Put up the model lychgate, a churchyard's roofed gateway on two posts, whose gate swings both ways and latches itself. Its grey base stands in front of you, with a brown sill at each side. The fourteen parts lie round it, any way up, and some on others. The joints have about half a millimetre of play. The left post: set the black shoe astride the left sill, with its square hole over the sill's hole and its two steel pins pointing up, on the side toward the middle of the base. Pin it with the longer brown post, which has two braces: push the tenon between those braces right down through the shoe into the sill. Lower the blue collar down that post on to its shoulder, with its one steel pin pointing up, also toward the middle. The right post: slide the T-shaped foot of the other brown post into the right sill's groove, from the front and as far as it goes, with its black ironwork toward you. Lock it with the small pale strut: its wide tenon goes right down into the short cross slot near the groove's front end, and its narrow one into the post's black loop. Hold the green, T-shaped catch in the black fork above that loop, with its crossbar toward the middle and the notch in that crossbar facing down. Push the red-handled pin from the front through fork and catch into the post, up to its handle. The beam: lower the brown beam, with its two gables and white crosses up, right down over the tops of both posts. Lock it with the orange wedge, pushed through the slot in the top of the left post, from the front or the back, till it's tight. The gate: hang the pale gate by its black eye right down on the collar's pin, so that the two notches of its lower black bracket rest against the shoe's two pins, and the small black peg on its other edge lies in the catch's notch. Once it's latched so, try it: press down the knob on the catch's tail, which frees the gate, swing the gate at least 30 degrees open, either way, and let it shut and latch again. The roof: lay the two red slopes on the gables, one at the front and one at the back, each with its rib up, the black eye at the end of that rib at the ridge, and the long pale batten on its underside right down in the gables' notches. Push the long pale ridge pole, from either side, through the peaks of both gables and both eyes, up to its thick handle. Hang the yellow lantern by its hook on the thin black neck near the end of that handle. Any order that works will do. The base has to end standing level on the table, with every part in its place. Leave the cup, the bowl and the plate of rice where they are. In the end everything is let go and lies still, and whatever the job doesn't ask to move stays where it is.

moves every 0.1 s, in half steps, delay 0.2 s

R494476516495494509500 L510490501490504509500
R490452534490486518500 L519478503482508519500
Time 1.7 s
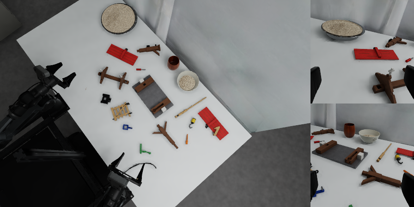C576 R479737246545521587589499454100 L389740359561525575579484441100

R489446535490486518500 L519474503482508519500
R489454551488486521500 L530472502481512520500
R488468565480484527500 L539476504475514524500
R488478558484488523500 L536480504478512521500
R484486562485490521491 L539482506480514517500
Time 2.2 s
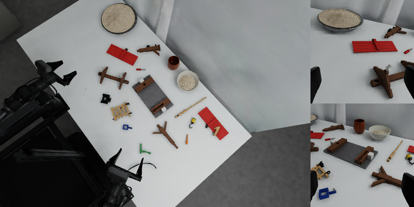C576 R477730252535532588592505462100 L392736360561540569578486439100

R481498570482492519491 L543486507479516516500
R480498580479492516495 L548486508477518518500
R478498583481496513492 L554486511479520516500
R474504585484496510493 L556490510479520513500
R472512584482496509500 L558492512479520513500
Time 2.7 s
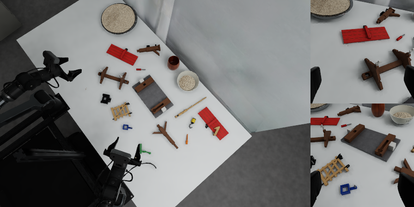C576 R473729266520550584594515469090 L401733361560558555574487434100

R480510559488496505500 L543494507484514510500
R474516556488496505493 L546496510485516508500
R469526560486496504493 L554500511482516509500
R462528570486496504500 L564502514481520510500
R472520552490498502500 L549500510484516507500
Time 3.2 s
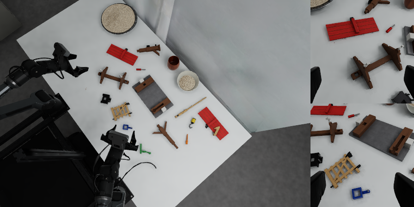C576 R467732280514561578594517470080 L411732364560569540567484428100

R469524550490498499492 L553504508485518506500
R464530553490496499492 L563510508482520506500
R457538561487496500500 L572512513481524505500
R469528547492498501500 L556508508485518503500
R466530544493498499500 L557512506483520502500
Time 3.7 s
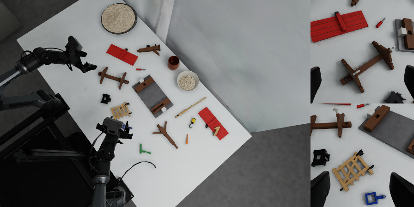C576 R459739292511568572594516471071 L422734367559577524560478423100

R462538546493498496500 L565518507482522500500
R454546553491498495500 L576522511480524502500
R468534538493498496500 L556516508484518500500
R466534537494498498500 L555518506486518498500
R461542538495498496500 L559522505484520497500
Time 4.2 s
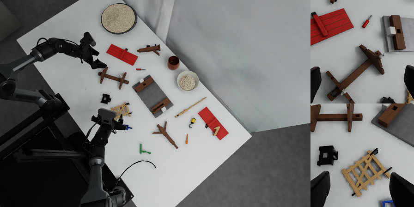C576 R450748301509573568595513473071 L434738371559580507550470419100

R453552544494498495500 L567528507481522497500
R465538533495498496500 L550520503487516497500
R466538532497498495500 L544518500487514497500
R463546532495498493500 L545520499488516495500
R455556538495498493500 L551526501487518494500
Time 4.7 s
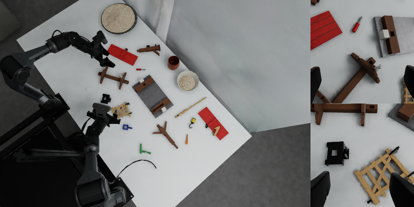C576 R442757308509575565596511475071 L445744373560580493541461417100

R470540527498498493500 L537518497490514497500
R474538525499500494500 L522506492493508496500
R477540525501500493500 L512496492497506497500
R475544526499500492500 L509494492
R479536522499500492500 L508496491
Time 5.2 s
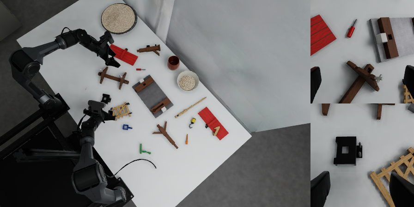C576 R434766313509577563597507477071 L451748375560578485536456417100

R483528520501500493500 L508496491
R490524518 L506498492
R494520516 L505498494
R497516513501500496500 L503498497
R495514512
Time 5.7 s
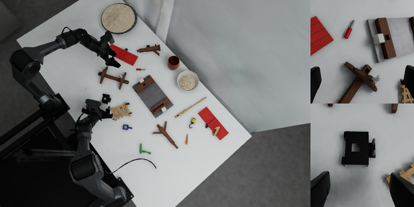C576 R429774317511577562598503479071 L451748374561578483534455417100

R495512512499500494500
R495512512502502494500
R498512512502502494500
R501510508
R502504507
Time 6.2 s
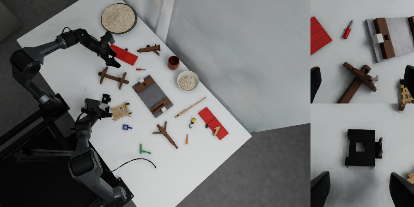C576 R428778318512577562598502479071 L452747374561577483533455417100

R503498505
R503496505
R505498507
R505498507
R505498504
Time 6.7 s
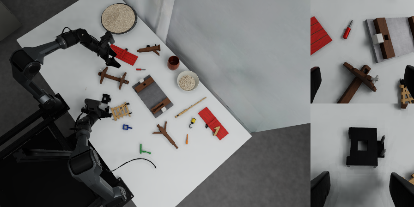C576 R427779318512577562598501479071 L452747374561577483533455417100

hold
hold
hold
hold
R501504508497500500500
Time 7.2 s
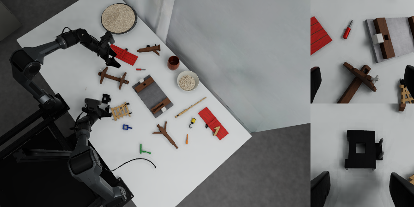C576 R428778319514577563598500478071 L452747374561577483533455417100

R503510515
R504514517
R507518514
R506514508
R505512507
R502510510
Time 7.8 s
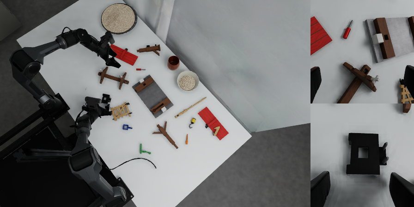C576 R428780322514577562598500478071 L452747374561577483533455417100

R501510511
R501510511
R501510511
R501508508
R501504506
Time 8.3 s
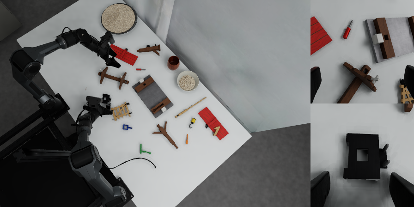C576 R428783323515577562598499479071 L452747374561577483533455417100

R500504500
R500504500
R500504500
R500504500
R500504500
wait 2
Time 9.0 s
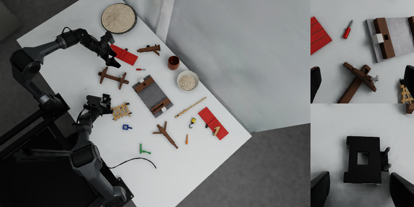C576 R428783324514577562598500479071 L452747374561577483533455417100

hold
hold
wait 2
R501502498498502499460
R501502498498502499460
R503502497498500499460
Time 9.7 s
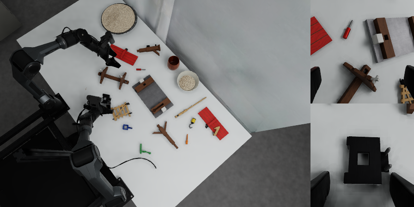C576 R428783324513577562598500479063 L452747374561577483533455417100

R503502497498500499460
R503502497498500499460
R503502497500500500460
hold
hold
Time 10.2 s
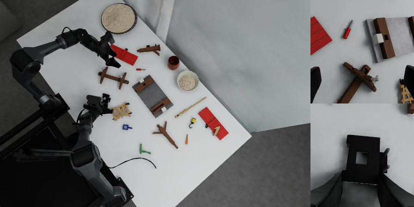C576 R428783324513577562598500479041 L452747374561577483533455417100

hold
hold
hold
R500496497
R498490499
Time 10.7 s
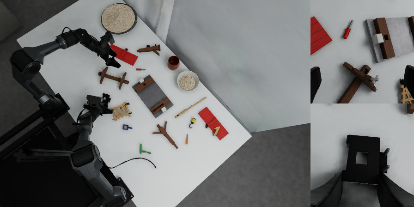C576 R428783324513577562598501479041 L452747374561577483533455417100

R496486499
R494482501
R493460502
R495440503
R516414518506508499490
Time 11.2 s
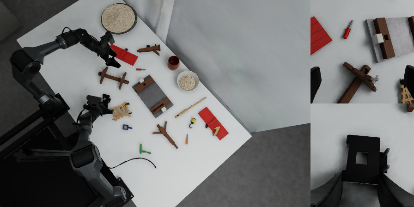C576 R428783323513578561598500479041 L452747374561577483533455417100

R534394534510516501490
R561392551511524499490
R584396559511532499490
R586418556509534502490
R581436549507534504490
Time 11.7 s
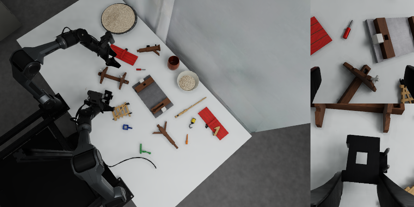C576 R435770327520577560595499470041 L452747374561577483533455417100

R575450547505530504490
R576466543505530504490
R578474541503530503490
R576478540505530504490
R577486538503528503490
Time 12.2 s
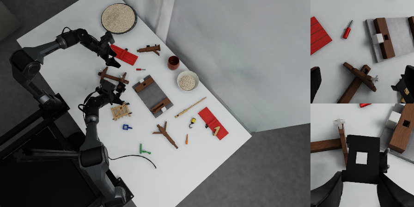C576 R453762336533577555585500448041 L452747374561577483533455417100

R577492536503526505490
R574496533503526503490
R568504531503522503490
R559508529504520501490
R549508525504516501490
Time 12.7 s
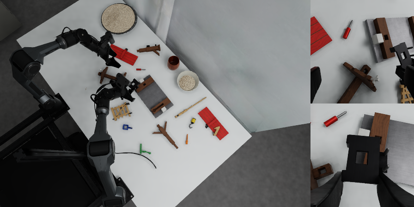C576 R470765341543578546573501431041 L452747374561577483533455417100

R536500522504512501490
R525498520506508499490
R517496520506506499490
R513496519506504499490
R512492517507504498490
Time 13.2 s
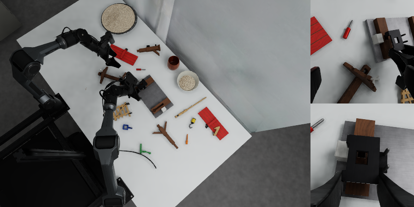C576 R479771344547579540566499425041 L452747374561577483533455417100

R510490516507502498490
R509488518508502499490
R509488520508502499490
R509486520507502498490
R507484519507502498490
